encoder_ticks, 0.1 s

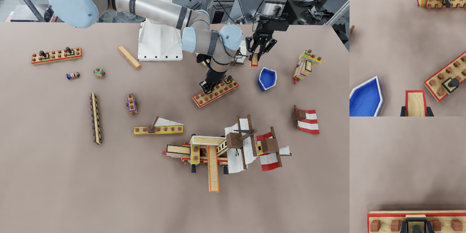R joints 18 -10 44 -80 102 -131, 365 231 50, 0 0 -100, -47 88 0, 31. L joints -1 -55 -132 -133 -63 -82, 252 449 145, 46 -5 -89, -11 -99 0, 32. Camera 803 7 704, -42 7 -91, 6 100 5
2250,1931,2544,1134,3206,555,31,2038,1419,550,539,1335,1115,32

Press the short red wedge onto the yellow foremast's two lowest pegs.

2248,1940,2513,1157,3204,553,0,2038,1419,550,539,1335,1115,0
